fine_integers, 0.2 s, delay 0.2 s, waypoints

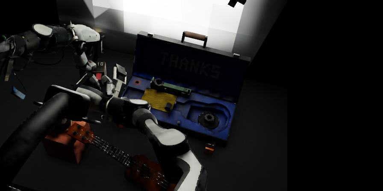R 565 187 55, 73 23 -65, -29 96 2, 16, tips -48 -92 64, -48 -49 69, -30 -74 2, -42 -74 -12, -52 -71 -29. L 596 223 81, -14 -34 -93, 98 -21 -7, 15, tips 12 -90 76, 12 -47 77, 18 -73 14, 36 -72 5, 55 -70 -2. Camera -148 -204 938, 60 20 -77, 31 -95 0
56479,18720,5451,-3208,22589,1714,1642,-4827,-9239,6429,-4795,-4934,6872,-2982,-7435,214,-4159,-7370,-1158,-5215,-7132,-2938,59579,22271,8055,22587,18516,-4892,1528,1171,-8998,7569,1178,-4702,7703,1835,-7290,1439,3631,-7228,550,5530,-7046,-170

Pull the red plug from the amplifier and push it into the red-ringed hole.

55671,18142,5225,-3194,22574,1655,258,-4827,-9248,6431,-4795,-4930,6873,-2984,-7435,216,-4159,-7370,-1157,-5215,-7132,-2939,58797,21514,7784,22999,18016,-5275,0,1162,-9088,7595,1176,-4680,7711,1834,-7290,1437,3632,-7228,554,5530,-7046,-170
